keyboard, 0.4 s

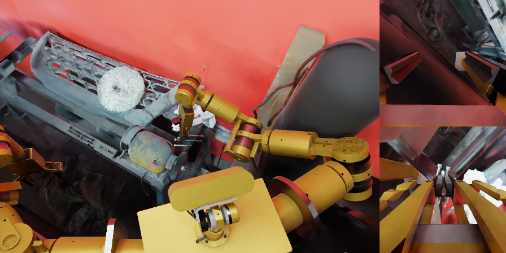R -32 1195 652, -11 99 -6, -24 3 97, 6. L -529 1066 392, -1 100 2, 96 0 27, 91. Camera 1255, 0 86 51, 100 0 0

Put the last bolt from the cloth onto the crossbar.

R> a9 f4 s39 k2 e5 x6
